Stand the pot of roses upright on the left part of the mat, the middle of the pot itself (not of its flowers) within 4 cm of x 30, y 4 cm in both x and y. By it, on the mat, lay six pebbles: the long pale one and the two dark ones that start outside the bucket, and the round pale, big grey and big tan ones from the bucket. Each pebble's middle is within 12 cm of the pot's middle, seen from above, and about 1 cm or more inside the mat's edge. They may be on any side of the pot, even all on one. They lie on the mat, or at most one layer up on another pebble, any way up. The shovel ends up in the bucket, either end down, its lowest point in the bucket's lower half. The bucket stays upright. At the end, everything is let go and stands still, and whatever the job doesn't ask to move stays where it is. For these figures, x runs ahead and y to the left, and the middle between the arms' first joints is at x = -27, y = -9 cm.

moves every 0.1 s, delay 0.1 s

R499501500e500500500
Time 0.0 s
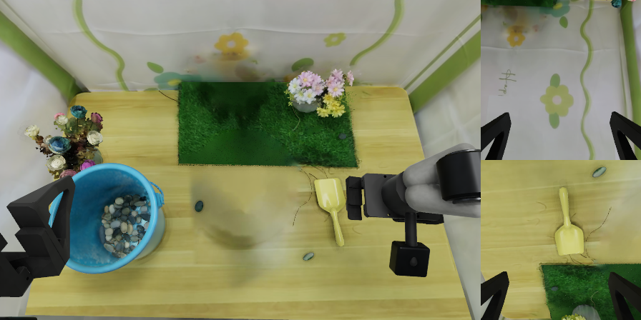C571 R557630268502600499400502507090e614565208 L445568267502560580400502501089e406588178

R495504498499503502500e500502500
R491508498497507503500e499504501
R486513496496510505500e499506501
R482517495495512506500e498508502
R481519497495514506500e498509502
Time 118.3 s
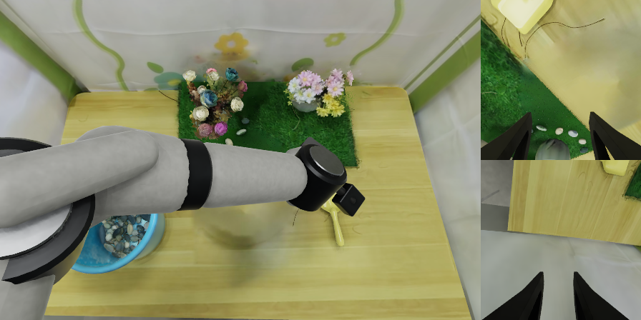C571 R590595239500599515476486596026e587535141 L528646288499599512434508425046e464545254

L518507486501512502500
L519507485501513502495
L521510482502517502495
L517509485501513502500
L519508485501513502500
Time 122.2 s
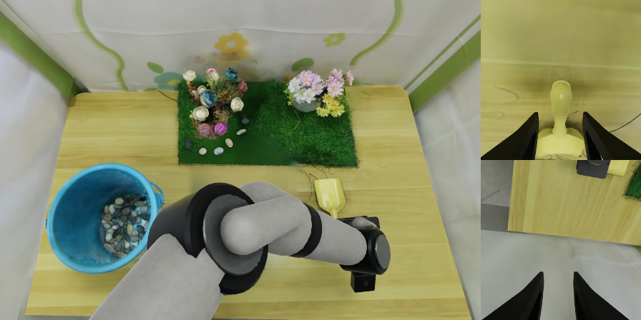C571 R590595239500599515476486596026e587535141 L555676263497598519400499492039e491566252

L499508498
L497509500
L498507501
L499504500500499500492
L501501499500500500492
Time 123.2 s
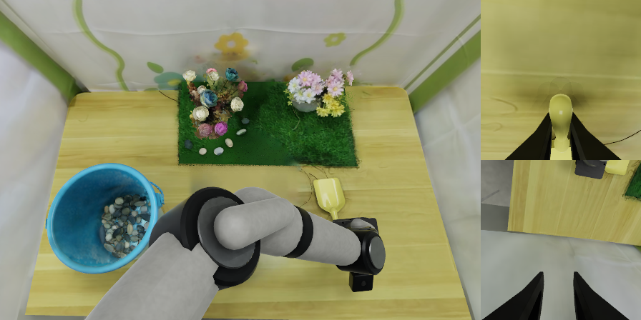C571 R590595239500599515476486596026e587535141 L556679264497598519400499492015e490570252

L500500499500500500491
L500500500500500500495
L499500500500500500495
L499500500500500500494
hold
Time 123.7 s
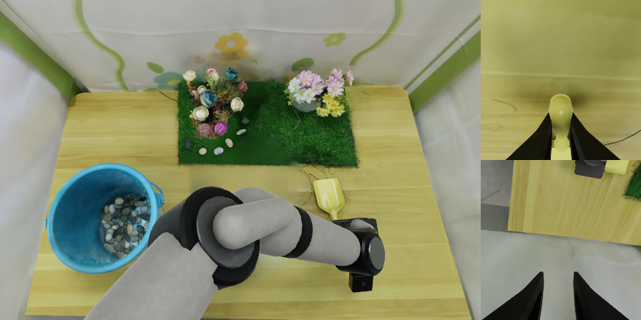C571 R590595239500599515476486596026e587535141 L555679263497598519400499492014e489570252

hold
hold
L500490501
L499479500
L491462502
L481452504
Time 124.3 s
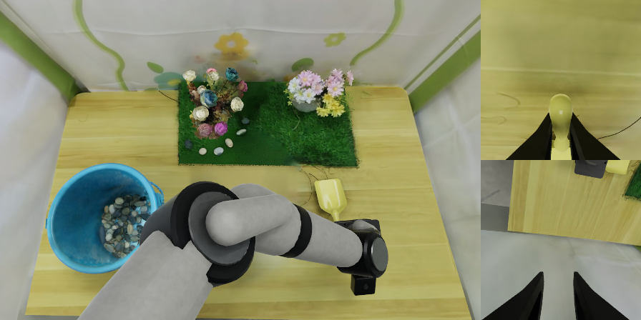C571 R590595239500599515476486596026e587535141 L555672261498599517400500492014e485563253

L467450506
L460451508
L456454507499494496490
L456455507497490491490
L453458506495487489490
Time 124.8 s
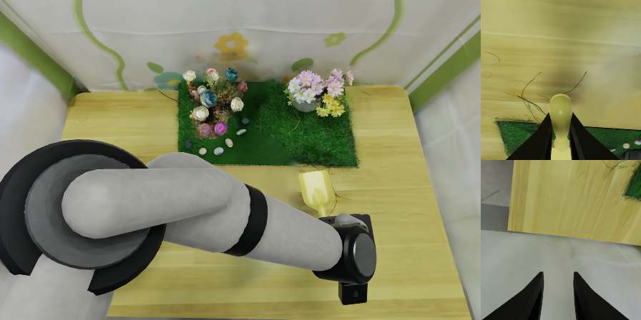C571 R590595239500599515476486596026e587535141 L537649261502599514401504486014e467542251

L453459505493487488490
L454459504492486487490e431475466
L452460505492486488490e434478458
L450463503492486488490
L450463503492486488490
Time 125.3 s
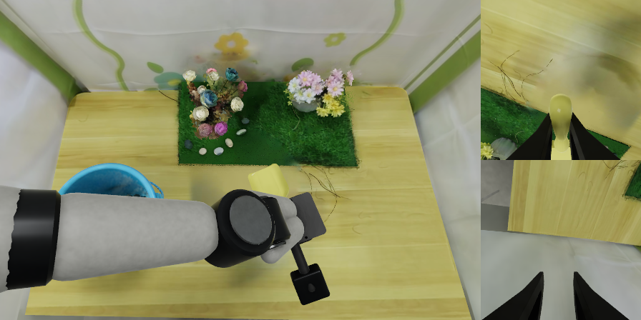C571 R590595239500599515476486596026e587535141 L514630261520598501409518464014e436530236

L450464503491486489490
L449466503490486489490
L454473502491488491490
L460479505493489494490
L466482502493491494490
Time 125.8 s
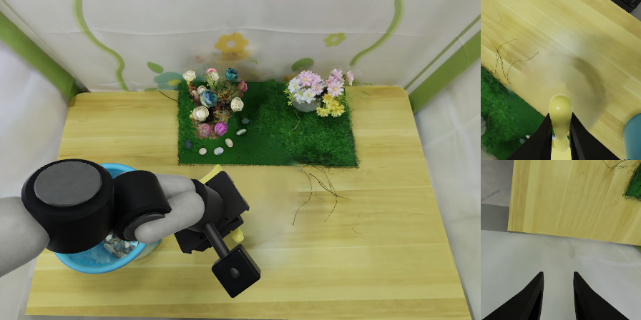C571 R590595239500599515476486596026e587535141 L491616261536593490422524442014e419525213

L477486502496494496490
L474488504496494496490
L472487501494494495490
L463486503493492494490
L474491502495494496490
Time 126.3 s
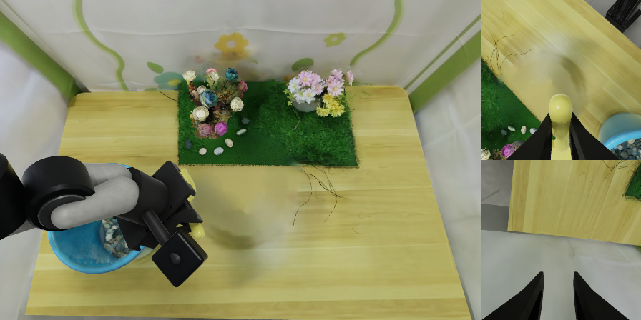C571 R590595239500599515476486596026e587535141 L475609261545588484431523431014e414526203

L475494502494494496490
L472495500492494494490
L461496502492492494490
L472498501494494496490
L477504500494495496490
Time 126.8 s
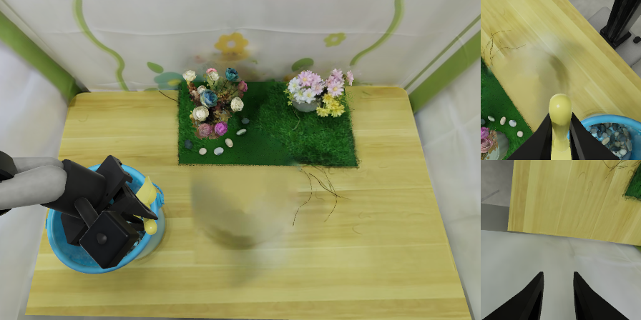C571 R590595239500599515476486596026e587535141 L462608262552582479440518422014e412528200

L475510500493495495490
L466516501491493495490
L477511500493495497490
L486517501493496497490
L489525501492496495490
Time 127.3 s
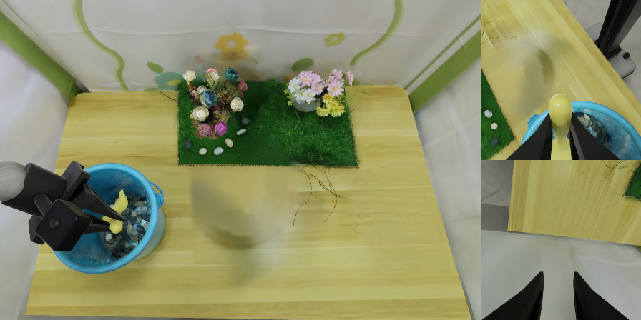C571 R590595239500599515476486596026e587535141 L451613261559576473447512416014e411532203

L485535500490494495490
L491526498493496496490
L498525501494497497490
L500528504494497496490
L500536502493497496490
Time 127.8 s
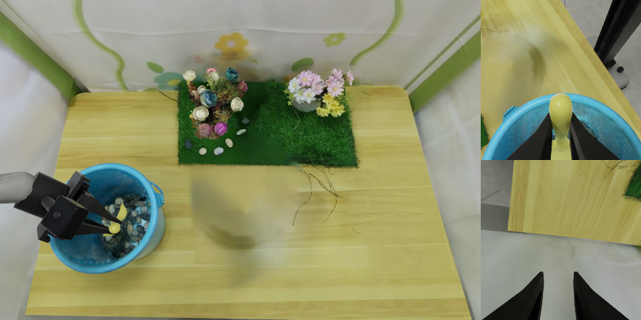C571 R590595239500599515476486596026e587535141 L445627262566569469454503411014e410539211

L501528499495498497490
L503522501498499498490
L503517505
L502518504
L502515501
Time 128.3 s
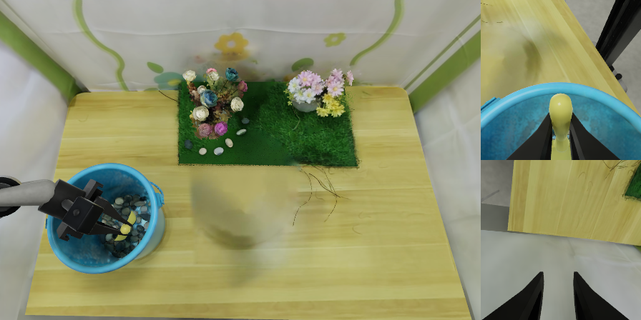C571 R590595239500599515476486596026e587535141 L445639261568565466456499410014e410547218

L502512503
L502509504
L502509503
L502508502
L502507503
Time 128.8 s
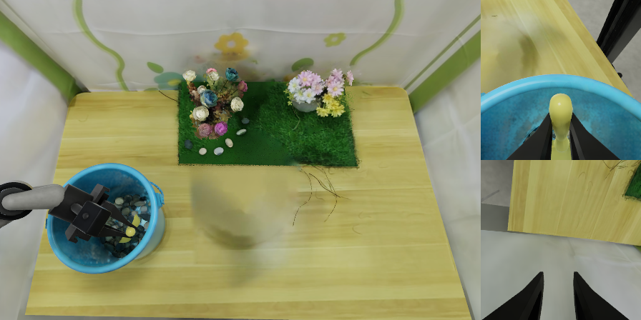C571 R590595239500599515476486596026e587535141 L445644261568565466456499410014e410551221

L502507503
L501507504
L502504503
L502502503501500499523
L502500503501500499523
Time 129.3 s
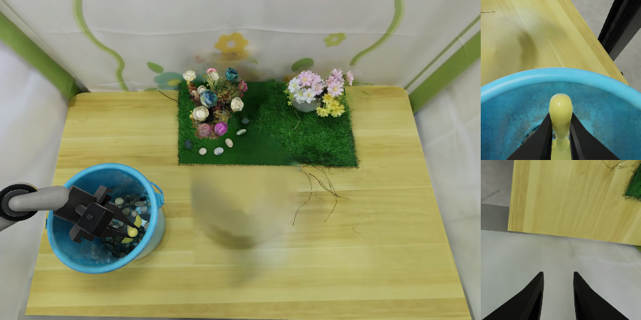C571 R590595239500599515476486596026e587535141 L445647261568565466456499410017e411553222

L502500503501500500518
L501500503
L501500503
L501500502
hold
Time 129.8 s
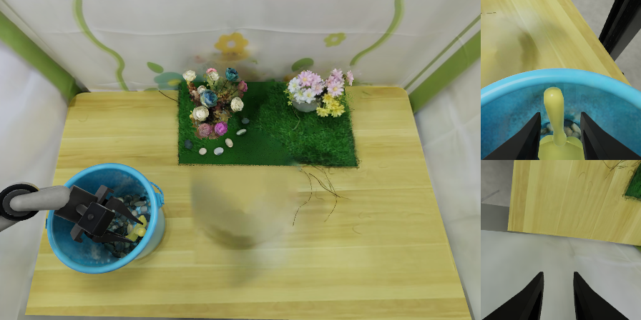C571 R590595239500599515476486596026e587535141 L446647261568565466455500410035e411552222

hold
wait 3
L500491500
L500482500
L499471502503499504500
L497466504505499508500
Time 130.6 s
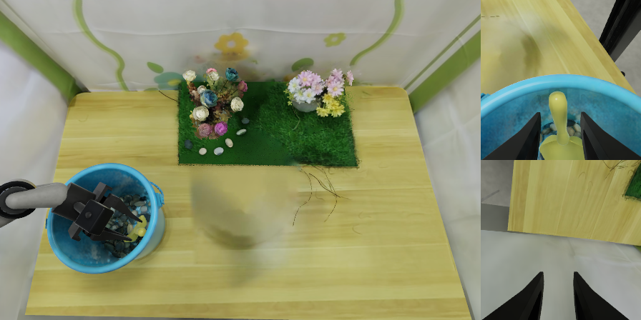C571 R590595239500599515476486596026e587535141 L446642261567567467456500410035e411548219

L493466512508499513500
L490470520511498516500
L489475523512499516515
L488478524511499516515
L487481525510498517524
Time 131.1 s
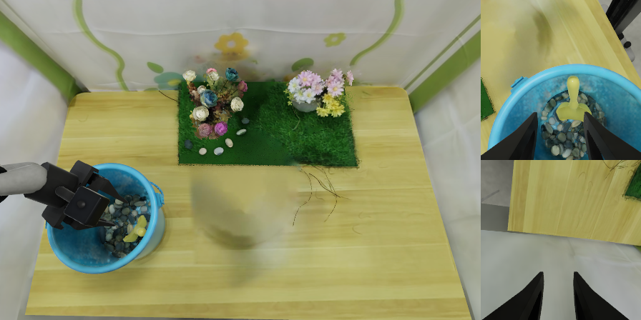C571 R590595239500599515476486596026e587535141 L441628271547586481457504410048e412534210

L488481525511499517516
L488481525511499516524
L489482526511499516517
L489483525510499516520
L491482525510500516512
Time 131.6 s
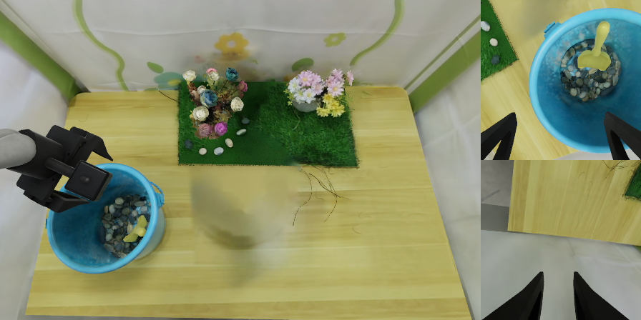C571 R590595239500599515476486596026e587535141 L434620284520598500458509410083e414528206

L491481525511500516507
L491480525511500516500
L496487514506500509500
L501495504502500503500
L502501498
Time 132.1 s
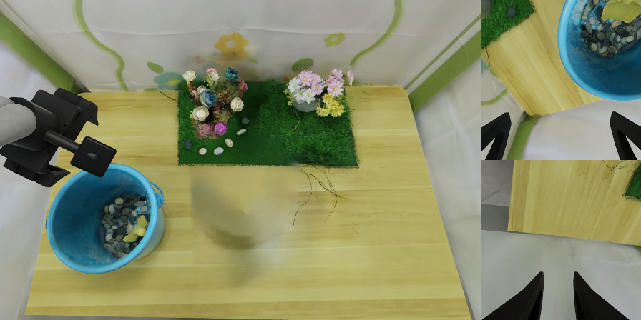C571 R590595239500599515476486596026e587535141 L430612294500599515456513411089e416524206

L502503497
L501501498
L501501499
hold
hold
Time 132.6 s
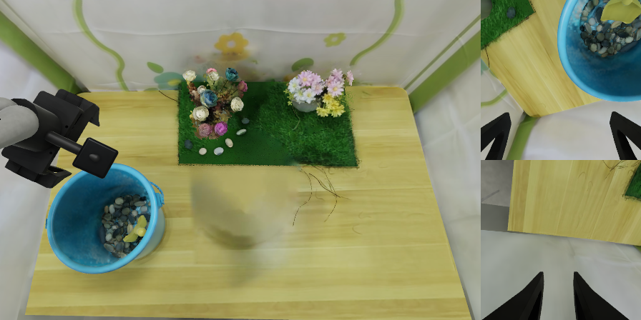C571 R590595239500599515476486596026e587535141 L431613293500599514456513411089e416524206

hold
hold
hold
hold
hold
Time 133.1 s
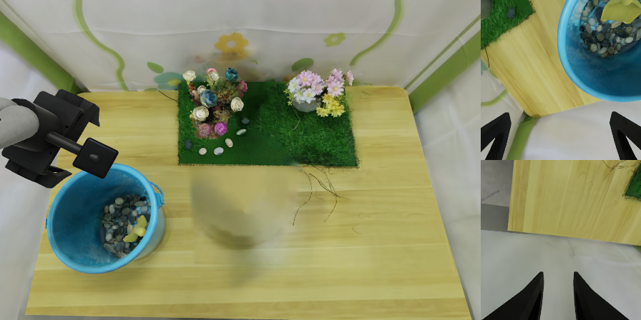C571 R590595239500599515476486596026e587535141 L431613293500599514456513411089e416524206

hold
hold
hold
hold
hold
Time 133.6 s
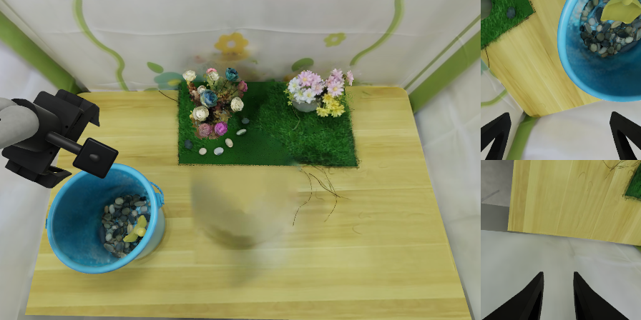C571 R590595239500599515476486596026e587535141 L431613293500599514456513411089e416524206

done
